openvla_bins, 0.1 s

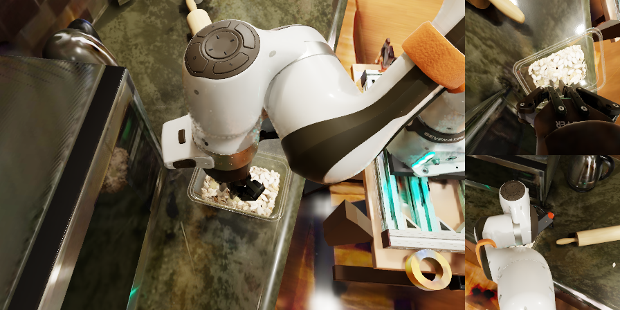R -6 63 597, 2 47 88, 77 56 -31, 22. Camera 606, -1 -46 -89

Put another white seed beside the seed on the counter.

129 128 130 128 128 128 65
